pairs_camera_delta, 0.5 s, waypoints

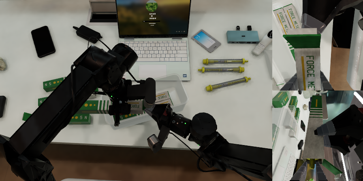R 33 53 737, -86 -42 30, -9 -46 -88, 14. L -31 46 731, 24 45 86, -4 89 -46, 32. Camera 850, -7 -45 -89

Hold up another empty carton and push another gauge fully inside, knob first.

R: position x=+26 y=+0 z=-4 rotation rx=+0.1 ry=-0.3 rz=-0.1 grip=-14 | L: position x=+0 y=+0 z=+0 rotation rx=-0.1 ry=-0.3 rz=-0.2 grip=-5
